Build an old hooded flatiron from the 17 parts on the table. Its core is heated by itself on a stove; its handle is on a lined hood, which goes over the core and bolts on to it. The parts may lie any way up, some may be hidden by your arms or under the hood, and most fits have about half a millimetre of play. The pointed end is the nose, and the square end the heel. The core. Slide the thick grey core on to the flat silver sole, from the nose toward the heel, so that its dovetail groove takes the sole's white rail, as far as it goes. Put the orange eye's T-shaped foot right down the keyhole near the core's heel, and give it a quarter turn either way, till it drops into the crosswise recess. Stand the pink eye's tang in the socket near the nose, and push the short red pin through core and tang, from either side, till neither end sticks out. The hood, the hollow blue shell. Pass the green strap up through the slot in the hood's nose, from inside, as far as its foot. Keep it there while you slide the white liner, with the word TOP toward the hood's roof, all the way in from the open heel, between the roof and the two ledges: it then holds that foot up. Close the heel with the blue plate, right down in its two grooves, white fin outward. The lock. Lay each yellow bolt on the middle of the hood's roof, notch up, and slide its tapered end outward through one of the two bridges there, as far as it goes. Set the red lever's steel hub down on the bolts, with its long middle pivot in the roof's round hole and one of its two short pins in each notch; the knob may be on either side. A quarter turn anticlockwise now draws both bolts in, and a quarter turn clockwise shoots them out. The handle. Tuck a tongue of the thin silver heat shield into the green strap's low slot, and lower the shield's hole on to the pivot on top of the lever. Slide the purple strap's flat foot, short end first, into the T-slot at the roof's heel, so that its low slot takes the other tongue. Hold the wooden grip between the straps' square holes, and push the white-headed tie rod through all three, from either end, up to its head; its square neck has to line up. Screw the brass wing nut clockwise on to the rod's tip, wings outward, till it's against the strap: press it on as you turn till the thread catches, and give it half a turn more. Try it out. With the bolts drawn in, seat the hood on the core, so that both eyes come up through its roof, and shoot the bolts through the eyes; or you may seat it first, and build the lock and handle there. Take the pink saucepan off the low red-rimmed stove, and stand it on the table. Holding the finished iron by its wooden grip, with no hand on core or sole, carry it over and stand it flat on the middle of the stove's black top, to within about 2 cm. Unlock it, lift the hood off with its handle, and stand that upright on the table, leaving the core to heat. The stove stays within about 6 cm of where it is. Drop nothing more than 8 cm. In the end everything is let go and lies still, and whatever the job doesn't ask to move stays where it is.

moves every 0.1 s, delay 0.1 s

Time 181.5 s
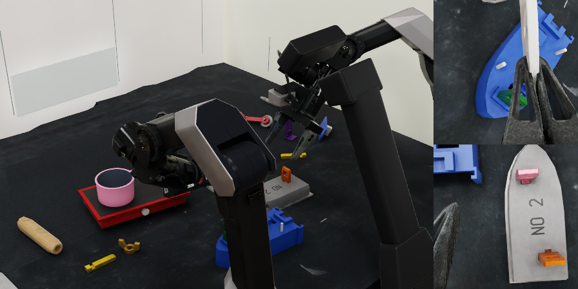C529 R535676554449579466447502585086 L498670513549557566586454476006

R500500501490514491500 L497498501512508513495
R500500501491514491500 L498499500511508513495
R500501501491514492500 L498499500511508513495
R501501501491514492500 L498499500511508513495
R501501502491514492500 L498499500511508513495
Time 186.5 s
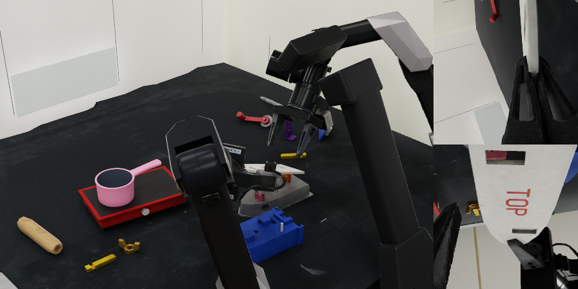C529 R538679558466580451566483427086 L515677539533539586486592463006

R498508494
R499506495499501498500
R499503496
R500502498
R500501498
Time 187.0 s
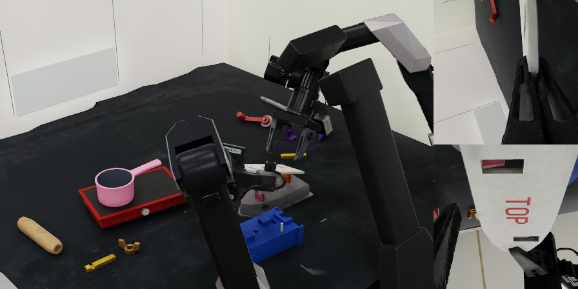C529 R537681556467580451564481426086 L515677539533539586486592463006

hold
hold
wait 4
R497507497500498500500
R495513494499497501500
R495515493499497500500
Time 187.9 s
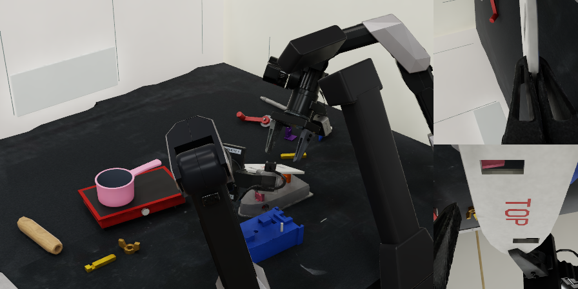C529 R536683555467580450565482427086 L515677539533539586486592463006

R498510496
R497507496
R497507496
R498507496
R498507496
